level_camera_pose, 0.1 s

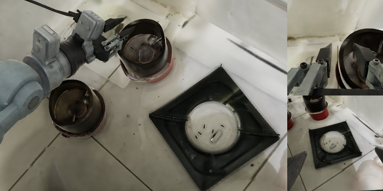R 99 606 43, -25 64 72, 94 0 33, 101. L -155 730 392, 56 53 64, 76 0 -65, 33. Camera 861, -15 94 29, 99 16 0
R525652261475564572594500533101 L461683348556553564576500435033

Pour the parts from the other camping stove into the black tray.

L462685348556553564576500435034
